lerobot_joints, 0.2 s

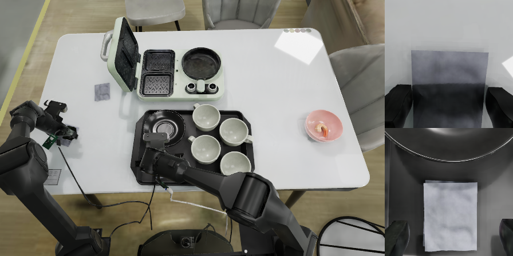R joints 62 124 -99 -18 61 68, 264 90 65, 29 1 -96, 5 -100 0, 77. L joints 28 127 -91 -11 54 53, 402 481 12, 13 -5 -99, -31 -95 1, 62. Camera 7 -13 856, 44 1 -90, -1 -100 -1
{"right_j1.pos": 62.3, "right_j2.pos": 124.3, "right_j3.pos": -99.1, "right_j4.pos": -18.4, "right_j5.pos": 61.3, "right_j6.pos": 68.4, "right_grip.pos": 92, "left_j1.pos": 28.4, "left_j2.pos": 126.7, "left_j3.pos": -91.1, "left_j4.pos": -11.1, "left_j5.pos": 54.3, "left_j6.pos": 53.1, "left_grip.pos": 75}

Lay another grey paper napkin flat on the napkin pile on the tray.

{"right_j1.pos": 60.5, "right_j2.pos": 113.4, "right_j3.pos": -91.0, "right_j4.pos": -17.3, "right_j5.pos": 62.8, "right_j6.pos": 65.3, "right_grip.pos": 93, "left_j1.pos": 28.6, "left_j2.pos": 124.1, "left_j3.pos": -92.6, "left_j4.pos": -11.0, "left_j5.pos": 58.7, "left_j6.pos": 52.5, "left_grip.pos": 69}
